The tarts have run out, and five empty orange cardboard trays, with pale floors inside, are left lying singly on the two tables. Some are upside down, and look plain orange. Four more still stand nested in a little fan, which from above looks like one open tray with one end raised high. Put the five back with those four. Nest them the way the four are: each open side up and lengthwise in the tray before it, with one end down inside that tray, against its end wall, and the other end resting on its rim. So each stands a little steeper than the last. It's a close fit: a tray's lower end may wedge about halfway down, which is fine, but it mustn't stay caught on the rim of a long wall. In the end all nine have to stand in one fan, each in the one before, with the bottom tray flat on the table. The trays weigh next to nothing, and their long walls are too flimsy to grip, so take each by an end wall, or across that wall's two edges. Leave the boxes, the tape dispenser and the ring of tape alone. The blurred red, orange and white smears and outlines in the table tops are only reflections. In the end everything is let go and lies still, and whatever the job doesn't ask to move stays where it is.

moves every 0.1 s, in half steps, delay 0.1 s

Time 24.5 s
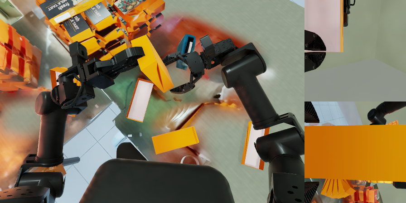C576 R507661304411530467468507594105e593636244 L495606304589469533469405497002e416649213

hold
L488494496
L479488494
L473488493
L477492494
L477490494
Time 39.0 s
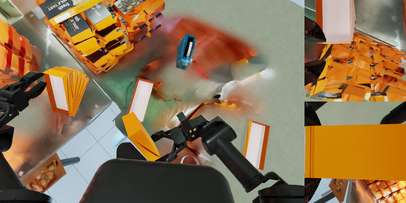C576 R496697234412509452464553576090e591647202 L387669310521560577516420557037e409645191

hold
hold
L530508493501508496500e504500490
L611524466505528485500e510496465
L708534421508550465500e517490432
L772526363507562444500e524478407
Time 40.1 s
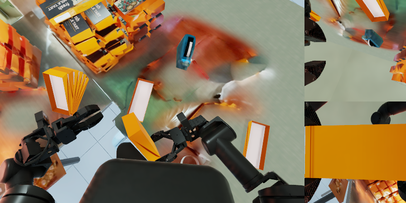C576 R496697234412509452464553576090e591647202 L460659266585509551484411542037e415637167

L561428403500510453500e515466450
L521470461499504482500e506486479
L506492491
L502498500
hold
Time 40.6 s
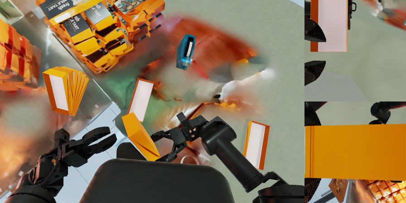C576 R496697234412509452464553576090e591647202 L467650254588491547468416544037e417632159

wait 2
L509500506
L520498512
L528496513
L526494513e487496504
L524496512e479494505
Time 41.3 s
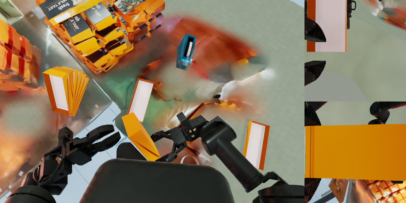C576 R496697234412509452464553576090e591647202 L472649257587491548467416543037e419633159

L519498505
L517498505
L515498507
L517498507
L515498507e491500505
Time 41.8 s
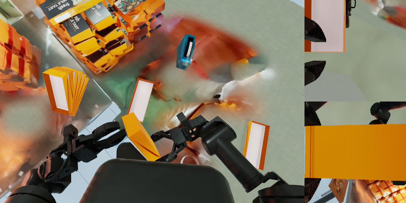C576 R496697234412509452464553576090e591647202 L476649258588491547468416544037e417633159

L513498508e487498506
L512498504
L512498504
L511498506
L509498506
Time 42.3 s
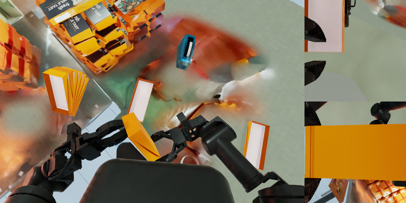C576 R496697234412509452464553576090e591647202 L479649260588491547468416544037e417633160

L510498504
L508498503502500500490
L508498503502500500490e491500505
L507498505500500500492e489498504
L508500503
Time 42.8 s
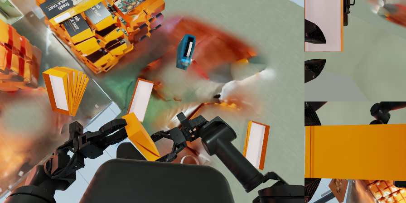C576 R496697234412509452464553576090e591647202 L481648261588491548468416543029e417634160

L508500501
L508498503
L508498503
L506498503
L506500503502502500472
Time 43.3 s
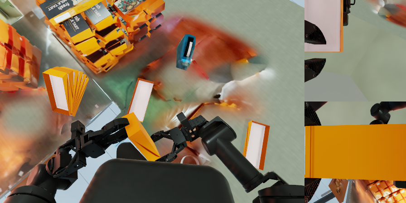C576 R496697234412509452464553576090e591647202 L482648261588491547468416544028e417634161

L508500503502502500472
L506500503500500500481
hold
Le492496501
Le490496500
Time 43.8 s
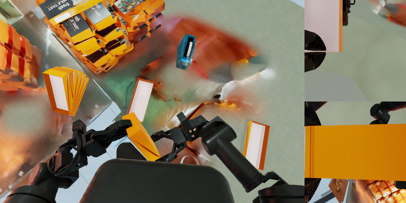C576 R496697234412509453464553576090e591647202 L483648262588491547468416544002e417634161

hold
hold
hold
R500500500500500500515
R500500500500500500515
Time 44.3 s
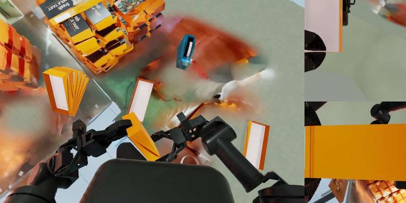C576 R496697234412509453464553576091e591647202 L483648262588491547468416544002e416634161

R500500500500500500513
R500500500500500500507
hold
hold
hold
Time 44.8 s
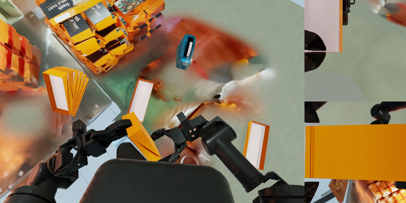C576 R496697234412509453464553576105e591647202 L483648262588491547468416544002e414633161

L480488499
L462476498
L443466499
L436462495
L460478497
L486496498
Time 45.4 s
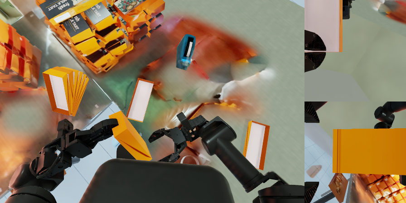C576 R496697234412509453464553576105e591647202 L471641262588491547468416543002e408628161

hold
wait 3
L487514514500498510499e497502506
L449554552501488531499e493510515
L386594602501474557499e491518529
L308606640498458573499e487522538
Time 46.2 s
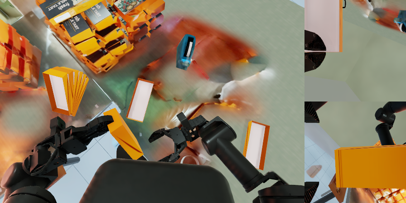C576 R496697234412509453464553577105e591647202 L461652271584510554483411543002e406629163

L241584655497444577499e487524542
L197548640496434572499e486522544
L311510578499460540499e493514527
L321490551501462531499e494512523
L301488540497456532499e494510525
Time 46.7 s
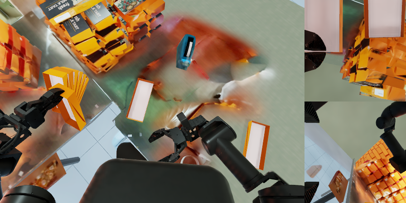C576 R496697234412509453464553577105e591647202 L406665297540546579512412546002e403633171

L327478530500460524499e495508519
L431484511502484511499e498504510
L485496504
hold
hold
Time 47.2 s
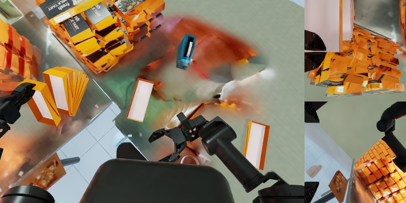C576 R496697234412509453464553577105e591647202 L384663301521550584513413548002e402634174

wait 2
L501510508
L504518515
L505522519
L505522521
L503518517
L504518515
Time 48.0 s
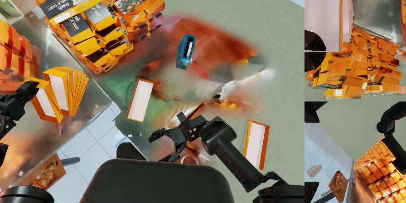C576 R496697234412509453464553577105e591647202 L385667305521550584513413548002e403636177

L503520517498500498499
L505522519
L505522521
L503518517
L503516517
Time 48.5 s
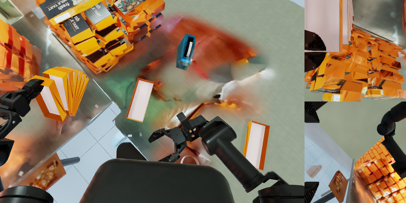C576 R496697234412509453464553577105e591647202 L386673309521550584512414549002e402637181

L503518517
L507522519498500502499
L504514513
L504514513
L502520514
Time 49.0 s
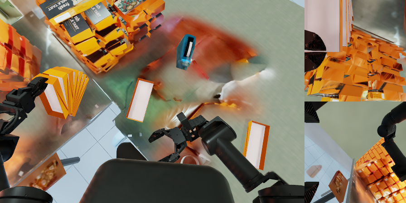C576 R496697234412509453464553577105e591647202 L386677313520551583513414550002e402639184

L504514513
L502510511
L502510511502500498499
L503508509
L501506504504500499499
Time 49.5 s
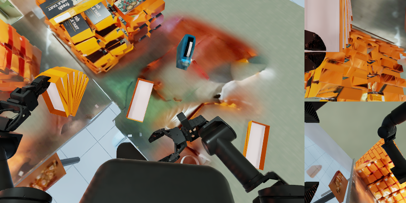C576 R496697234412509453464553577105e591647202 L387680315521551584512414549002e402639186

L502502502504502499537
L502504500500502500537
L500500500500500500530
L500498498500500500512
L495484481
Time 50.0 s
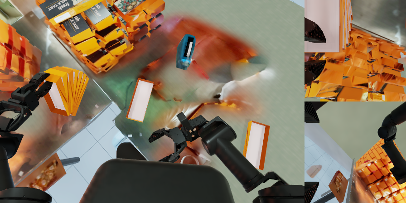C576 R496697234412509453464553577105e591647202 L387680316521549584513413548037e402639185

L492468464
L486452453
L487442447
L508438451498500500500
L534442455496500497500
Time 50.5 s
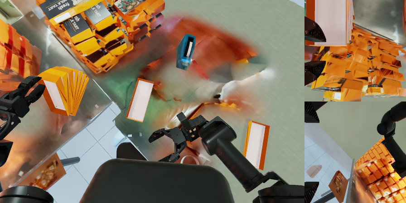C576 R496697234412509453464553577105e591647202 L387666304522550584512413549037e404636176

L559444461495500495500
L569444465493498495500
L546464479
L515486492
hold
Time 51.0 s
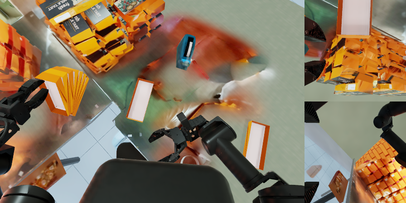C576 R496697234412509453464553577105e591647202 L397658299523552582509415552037e409636170

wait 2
L502508502e500500502
L513526508492500497500e500506510
L530554513486500489500e503514521
L553576521480502487500e505522531
L573596522472504483500e507526542
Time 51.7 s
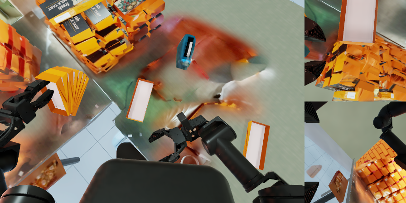C576 R496697234412509453464553577105e591647202 L402668300525559577504420560037e410638173

L596608522466506482500e508530550
L613616515461508481500e511530555
L633616504456512483500e512530559
L643612492456516486500e512528563
L648606476453520492500e514524563
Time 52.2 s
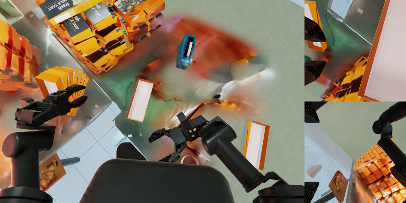C576 R496697234412509453464553577105e591647202 L430697301540577549499447585037e412645186

L642596461452522496500e514522563
L632582451456524499500e514518561
L615570442459524503500e513514555
L595558439462522508500e512510551
L575544442468520509500e509508544
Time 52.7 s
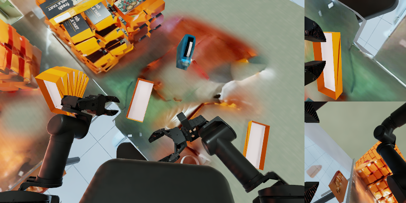C576 R496697234412509453464553577105e591647202 L461718287544589507516485598037e416649199

L555532450474518508500e508504536
L535524461482512509500e506504527
L520514479491508507500e503502517
L508506491496504501500e501500508
hold
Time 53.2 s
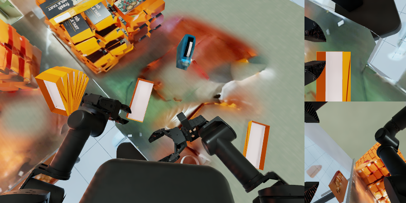C576 R496697234412509453464553577105e591647202 L469723279540591490525500597037e417650205

hold
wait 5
L504510499
L511522498
L515528496
L515526496e483492517
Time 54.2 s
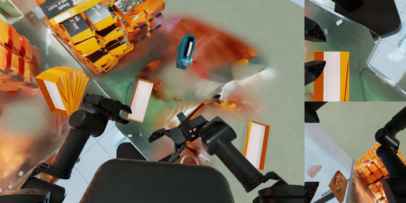C576 R496697234412509453464553577105e591647202 L470726279540591490525500597037e417650206

L515526496e479490519
L511528496
L511518496
L511516496
L512522498e494496513
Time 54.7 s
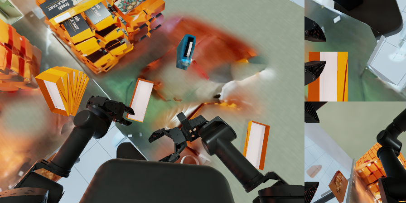C576 R496697234412509453464553577105e591647202 L473732278540591490525500597037e416650209

L515528496e493496515
L509528495
L511526494
L515526494500500500490
L515528496500500500490
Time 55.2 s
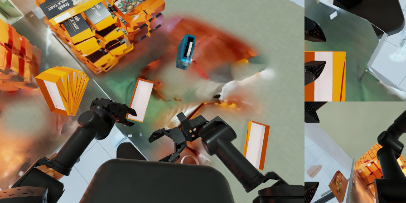C576 R496697234412509453464553577105e591647202 L475738277540591490525500597035e416650211

L511518498500500500492
L506510499500500502470
L504506501502500500472
L504504499502502500481e493496507
L502504498e493496507
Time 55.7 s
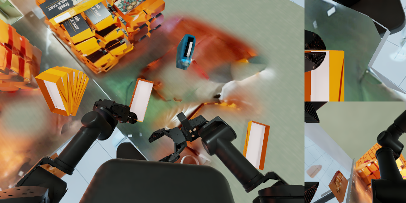C576 R496697234412509453464553577105e591647202 L477741277540591490525499597002e418650212

L501498496
L501494496
L501476496
L501460496
L502440500
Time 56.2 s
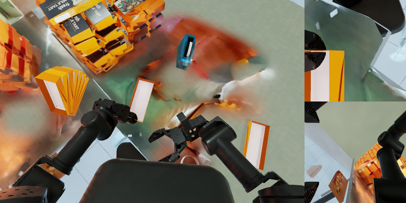C576 R496697234412509453464553577105e591647202 L477736277539591490526500597002e414649211

L502428500
L479440503512504500499e448476483
L453456502524508500499e428462472
L436466493530512503499
L440464492534514504499
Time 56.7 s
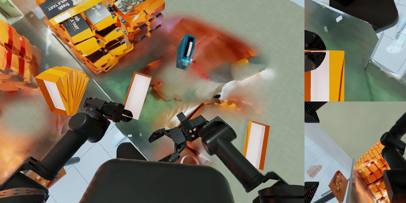C576 R496697234412509453464553577105e591647202 L469722278539592501531486594002e404643206

L453474492528510505499
L469484491518508503499
L477486492514506500499
L474486498516506503499
L478490496514504502499
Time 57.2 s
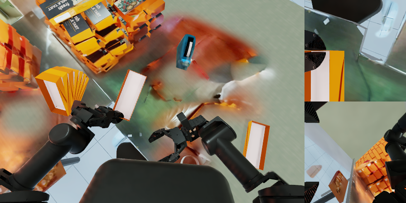C576 R496697234412509453464553577105e591647202 L460717278537592516538469587002e393634198

L481488493514506502499
L477488494515506505499
L475486494517506505499
L477488492517506505499
L477490492519508505499
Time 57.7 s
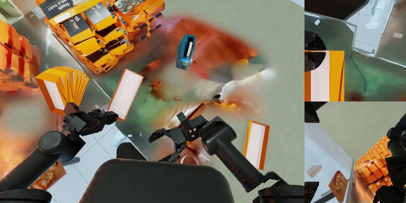C576 R496697234412509453464553577105e591647202 L454714278535589528543458580002e386626194

L477488492521508506499
L475488490521508508499
L485494491512504504499
L485494491513504506499
L479488494523508510499
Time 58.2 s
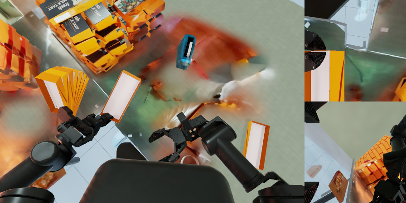C576 R496697234412509453464553577105e591647202 L449711277532585541550448569002e382618190

L482492489521508508499
L480494487521506510499
L477490490524508512499
L484492487519506509499
L482494487519506509499
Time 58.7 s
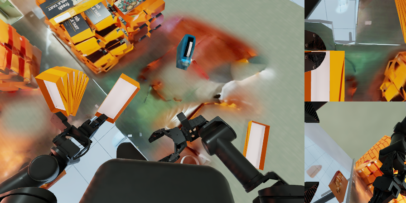C576 R496697234412509453464553577105e591647202 L443708276528578556559440554002e379612186

L480490488524508512499
L482494487518506511499
L482496485516506513499
L480490487520508515499
L480494485516506513499
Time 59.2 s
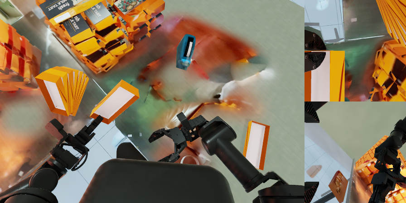C576 R496697234412509453464553577105e591647202 L438705275523568570569438537002e378608183

L481494483516506513499
L478490486520508515499
L480494485516508515499
L478494484516506515499
L478490484518508515499
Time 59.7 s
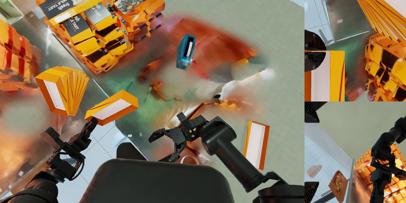C576 R496697234412509453464553577105e591647202 L433702273520558579579443522002e379607180

L479492482516506515499
L478490484515506517499
L478490484515508519499
L478492484515508517499
L478492486515506519499
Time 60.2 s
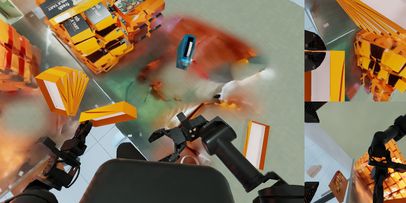C576 R496697234412509453464553577105e591647202 L427698271517548586588454508002e380606177

L478490486515508521499
L480490487513506518499
L478490486515506521499
L476488486516508523499
L478492488511506518499
